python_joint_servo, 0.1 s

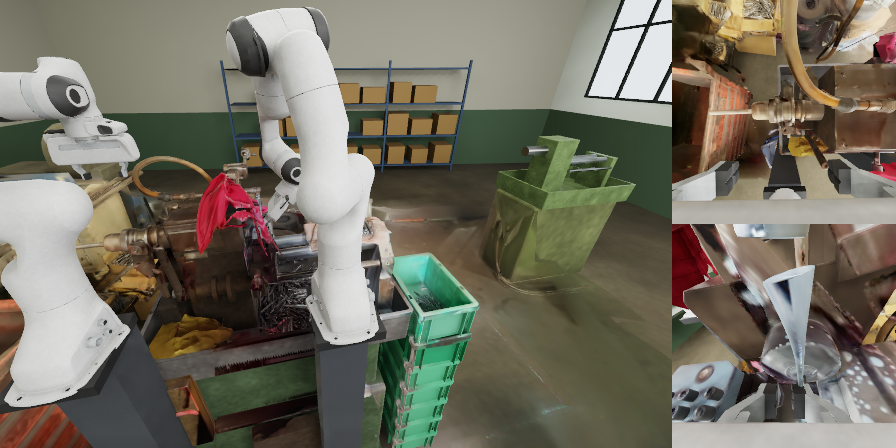R joints 52 18 -37 -146 82 122 -95, 373 -117 101, -14 71 -69, 98 0 -19, 12. L joints 0 -39 0 -159 0 120 45, 326 307 320, -1 0 -100, 0 -100 0, 78. Camera -572 -175 570, 86 -19 -47, -22 -98 0
right.servo_j([0.915, 0.320, -0.650, -2.542, 1.430, 2.137, -1.661])
right.gripper.move(0.012)
left.servo_j([-0.003, -0.678, -0.004, -2.774, 0.000, 2.090, 0.778])
left.gripper.move(0.078)

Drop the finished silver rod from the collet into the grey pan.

right.servo_j([0.898, 0.373, -0.644, -2.483, 1.431, 2.104, -1.649])
right.gripper.move(0.014)
